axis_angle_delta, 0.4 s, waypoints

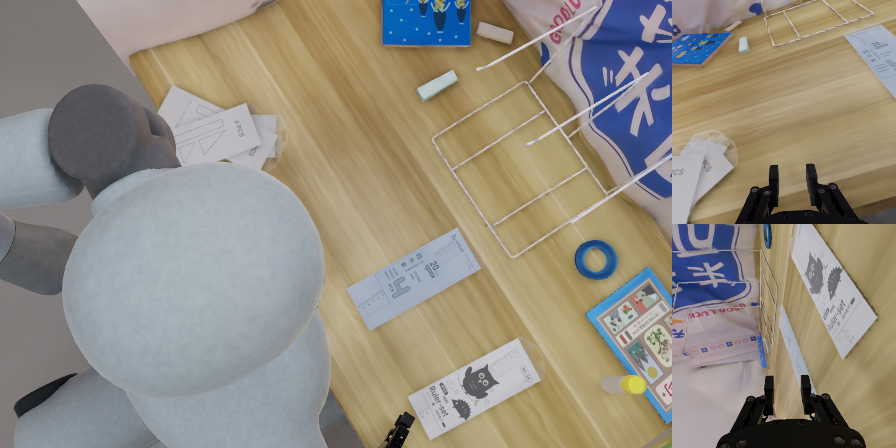R 142 -231 85, 84 47 -27, -24 -14 -96, 26. L 62 160 64, 91 1 -42, -8 -98 -20, 26. Camera 108 -74 1235, 8 14 -99, 88 -47 0

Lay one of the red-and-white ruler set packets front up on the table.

right position: 0.0 0.0 0.0; rotation: -0.86 0.26 -0.43 0.1; gripper: 2.6
left position: -8.0 9.1 -0.9; rotation: 0.98 0.10 -0.19 42.3; gripper: 2.6
